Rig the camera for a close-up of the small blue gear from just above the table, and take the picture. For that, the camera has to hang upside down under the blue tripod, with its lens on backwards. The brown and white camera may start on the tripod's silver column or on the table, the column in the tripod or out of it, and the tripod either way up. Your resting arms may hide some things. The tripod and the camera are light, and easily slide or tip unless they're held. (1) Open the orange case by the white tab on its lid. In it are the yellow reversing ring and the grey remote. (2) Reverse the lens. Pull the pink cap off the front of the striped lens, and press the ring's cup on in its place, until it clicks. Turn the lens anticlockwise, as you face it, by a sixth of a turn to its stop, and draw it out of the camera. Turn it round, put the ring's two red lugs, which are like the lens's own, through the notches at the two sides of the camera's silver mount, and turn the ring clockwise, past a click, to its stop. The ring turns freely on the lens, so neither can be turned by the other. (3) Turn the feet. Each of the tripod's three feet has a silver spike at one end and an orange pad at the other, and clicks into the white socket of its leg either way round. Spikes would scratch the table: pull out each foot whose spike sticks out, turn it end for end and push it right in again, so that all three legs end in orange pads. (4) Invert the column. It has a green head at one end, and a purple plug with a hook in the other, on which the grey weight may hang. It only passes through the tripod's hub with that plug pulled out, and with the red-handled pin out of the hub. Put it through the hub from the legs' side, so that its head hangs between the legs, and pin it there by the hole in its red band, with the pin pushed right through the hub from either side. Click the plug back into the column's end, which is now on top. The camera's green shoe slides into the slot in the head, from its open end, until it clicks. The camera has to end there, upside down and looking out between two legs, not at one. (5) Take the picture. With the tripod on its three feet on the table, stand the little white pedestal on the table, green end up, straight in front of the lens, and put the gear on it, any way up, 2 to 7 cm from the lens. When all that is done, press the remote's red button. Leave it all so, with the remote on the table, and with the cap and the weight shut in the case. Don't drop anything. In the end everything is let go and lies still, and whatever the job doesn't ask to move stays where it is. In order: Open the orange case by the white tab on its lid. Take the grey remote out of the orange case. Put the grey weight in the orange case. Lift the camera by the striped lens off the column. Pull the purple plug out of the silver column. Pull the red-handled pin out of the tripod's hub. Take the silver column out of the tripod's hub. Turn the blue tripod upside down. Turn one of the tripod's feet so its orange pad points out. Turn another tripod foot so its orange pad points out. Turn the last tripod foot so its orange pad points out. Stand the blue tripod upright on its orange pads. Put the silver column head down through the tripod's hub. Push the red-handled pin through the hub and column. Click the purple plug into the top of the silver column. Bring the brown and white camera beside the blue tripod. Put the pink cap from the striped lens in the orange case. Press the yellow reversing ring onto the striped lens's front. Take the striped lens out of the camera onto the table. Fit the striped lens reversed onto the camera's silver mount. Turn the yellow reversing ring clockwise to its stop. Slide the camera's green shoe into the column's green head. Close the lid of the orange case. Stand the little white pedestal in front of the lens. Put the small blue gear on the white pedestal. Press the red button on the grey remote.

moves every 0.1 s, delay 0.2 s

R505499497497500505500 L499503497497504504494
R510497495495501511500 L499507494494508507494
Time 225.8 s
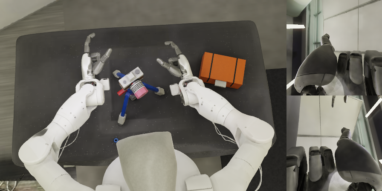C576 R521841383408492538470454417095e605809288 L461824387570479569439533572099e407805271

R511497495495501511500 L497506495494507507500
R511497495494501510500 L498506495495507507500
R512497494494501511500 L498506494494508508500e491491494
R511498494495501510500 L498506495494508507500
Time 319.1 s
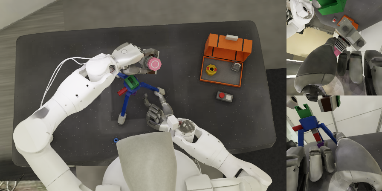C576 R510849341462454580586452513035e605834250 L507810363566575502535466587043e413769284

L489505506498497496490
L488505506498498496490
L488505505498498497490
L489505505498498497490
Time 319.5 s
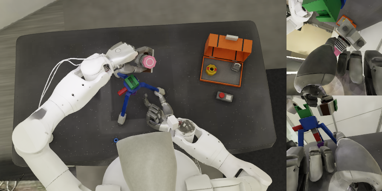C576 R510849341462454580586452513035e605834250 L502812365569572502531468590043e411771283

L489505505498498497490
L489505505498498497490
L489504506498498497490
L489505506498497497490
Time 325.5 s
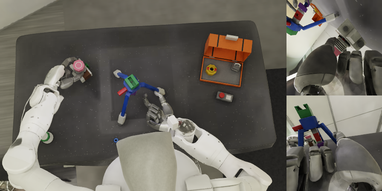C576 R510849341462454580586452513035e605834250 L429856372576553538457497590043e397797262

L492507498499498499490
L494504499500498499490
L494504500500498499490
L494503500
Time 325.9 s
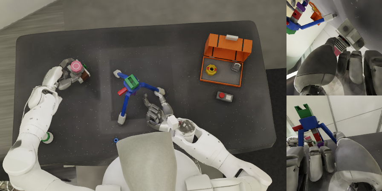C576 R510849341462454580586452513035e605834250 L426858371575553540454499589043e397799261

L496503499500498500490
L496503499
L495502500500499500490
L497502500500499499490
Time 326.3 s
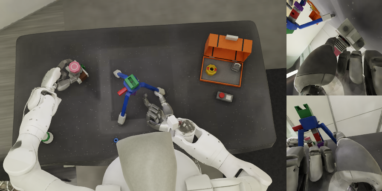C576 R510849341462454580586452513035e605834250 L424860371574553542452499587043e397799261

L498502500
L497501500
L497501499500499500490
L498501499
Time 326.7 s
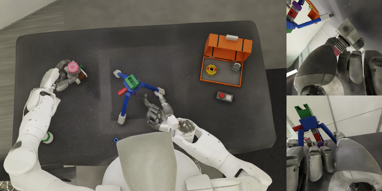C576 R510849341462454580586452513035e605834250 L422861371574553542451500587043e398800261

L497502500
L497502500500499499490
L498501500e500506496
L498501500e500506496
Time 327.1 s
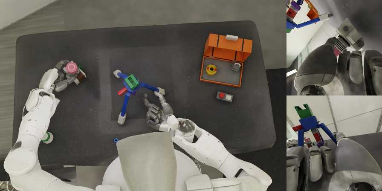C576 R510849341462454580586452513035e605834250 L421862371573552543449500586043e398800261

L498503499499499500490
L498502499
L497501499500499500490
hold
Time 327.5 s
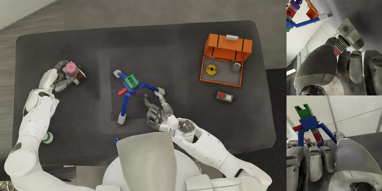C576 R510849341462454580586452513035e605834250 L420863371573553543448501586043e398802260

hold
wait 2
L499503501
L499505501
L501505500501500499490
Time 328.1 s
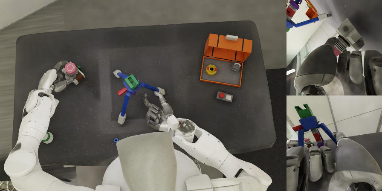C576 R510849341462454580586452513035e605834250 L419863371573553544448501585043e398802260

L501505500
L501505500
L501504500
L500503500
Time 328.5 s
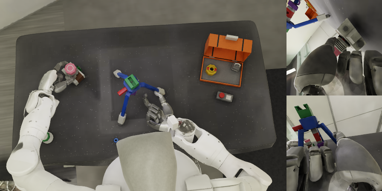C576 R510849341462454580586452513035e605834250 L419865371573552544448501585043e399804261

L500502500
L500503500
L501504500
L501504500501500499490
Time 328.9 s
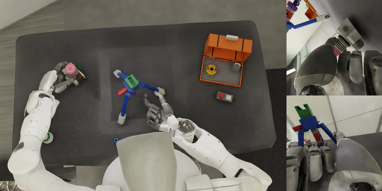C576 R510849341462454580586452513035e605834250 L419867371573552545447501585043e400805261

L500503500e503508498
L500503500
L501505499
L501504500
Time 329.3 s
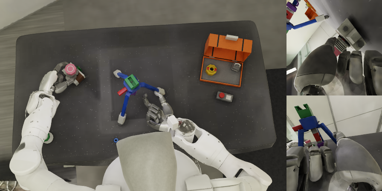C576 R510849341462454580586452513035e605834250 L419868371573551545447501585043e401807261

L501504500
L501502500
hold
hold
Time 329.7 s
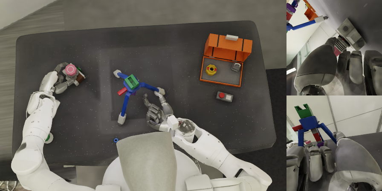C576 R510849341462454580586452513035e605834250 L419869371573551545447501585043e402808262

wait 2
L501500500501501500521
L500500500500501500521
L500501500500500500513
hold
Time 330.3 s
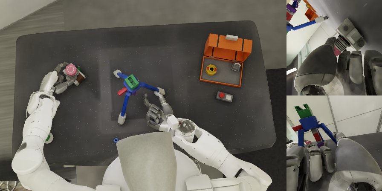C576 R510849341462454580586452513035e605834250 L419869371574550545448500585057e402808262

hold
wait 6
R499502498496498502505 L496497497
R498505496492496505505 L491494494
R499506495491495505500 L488493493
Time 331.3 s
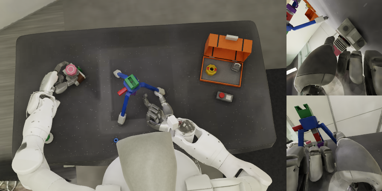C576 R509850340462456581587453516037e606834249 L419869371574550545448500585058e401807261

R499505496494496503500 L492494495
R499505496494496503505 L493494495
R499506495491496504505 L491493494
R499506495490495504500 L489492494
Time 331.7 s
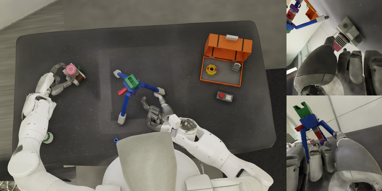C576 R509852338459462583588461526041e607833249 L415867368573551545448500585058e399805259

R499504496494496503500 L492494496
R498506495491495505505 L496497498
R497509492486493507505
R497510491485492508507 Le501505496
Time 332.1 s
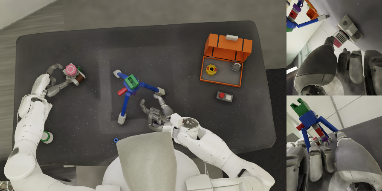C576 R508854336455471584588472537044e607832249 L411865366573551545448500585058e397804257

R498510492485492508505 Le501506496
R499506496492495504500 L501502499
R496504498493495503506
R493506497489493505506
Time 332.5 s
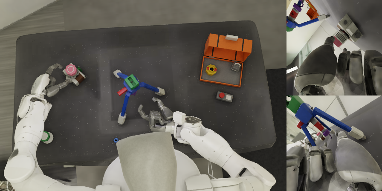C576 R507858333449482584586488550050e608832250 L411864366573550545448500585058e397805256

R495504498493495504500
R496501502498498501500
R494499505
R493498506500499500500
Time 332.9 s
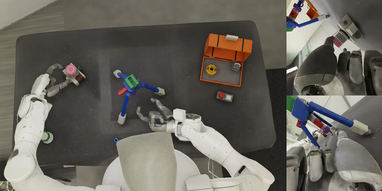C576 R505859333444487582583497556055e607832252 L412864366574550545448500585058e397805256

R494499505500498500500
R495499504
R495499504500499500500
R496499504
